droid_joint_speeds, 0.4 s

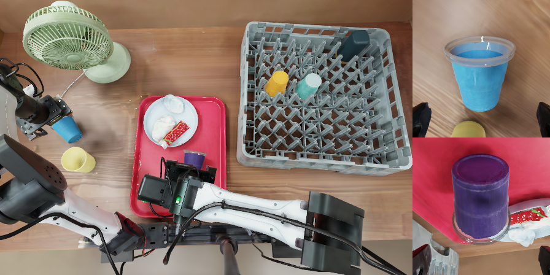R joints 75 105 74 -50 34 -97, 188 75 109, 57 -2 -82, 17 98 9, 83. L joints 33 114 93 -62 -1 -4, 334 486 108, 10 7 -99, 64 -77 1, 86. Camera 65 30 783, 30 0 -96, -2 -100 -1

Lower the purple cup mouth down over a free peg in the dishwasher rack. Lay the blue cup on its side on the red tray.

[0.00, 0.00, 0.00, 0.00, 0.00, 0.00, 0.12, 0.00, 0.00, 0.00, 0.00, 0.00, 0.00, 0.08]
